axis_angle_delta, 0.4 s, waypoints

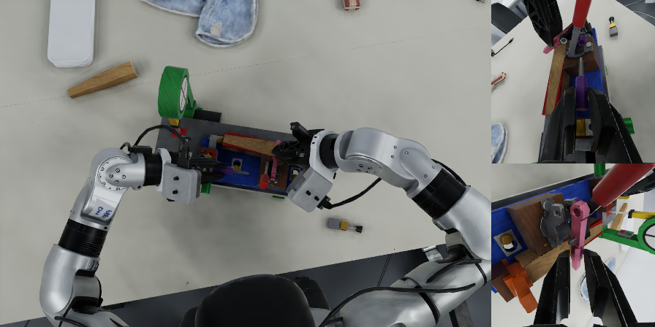R 288 -95 140, 32 61 -73, 44 59 68, 10. L 284 6 135, -8 -89 -45, -81 32 -49, 10. Camera 81 8 926, 25 -5 -97, -21 -98 0

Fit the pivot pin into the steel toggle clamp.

right position: 0.0 -0.1 0.2; rotation: -0.39 -0.92 -0.07 9.1; gripper: 0.0
left position: 0.0 0.0 0.0; rotation: -0.07 -0.41 0.91 0.1; gripper: 0.0
